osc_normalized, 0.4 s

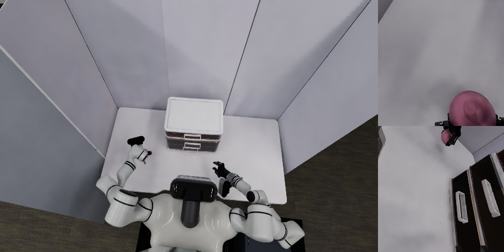R 323 -130 157, 59 54 -60, 70 2 71, 32. L 376 321 73, 31 14 -94, 41 -91 0, 55. Camera -93 18 1453, 46 2 -89, 10 -99 2

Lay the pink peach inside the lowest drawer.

[0.000, 0.000, 0.000, 0.000, 0.000, 0.000, 0.01, -0.058, -0.317, 0.148, 0.015, -0.050, -0.550, -0.70]
